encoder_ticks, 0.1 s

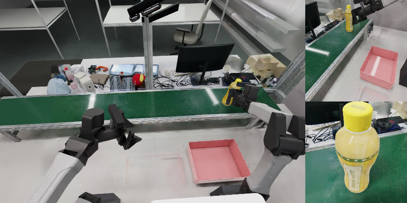R joints -16 112 77 3 0 0, 516 -477 305, 81 -23 -54, -27 -96 0, 74. L joints -20 59 56 -26 41 19, 244 136 455, 39 -84 -36, -90 -43 1, 74. Camera -76 74 1013, 67 -3 -75, -6 -100 -1
1871,3321,2922,2079,2049,2048,74,1817,2719,2687,1754,2511,2263,74

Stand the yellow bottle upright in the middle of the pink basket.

1870,3291,2950,2059,2048,2048,74,1817,2719,2687,1754,2512,2263,74
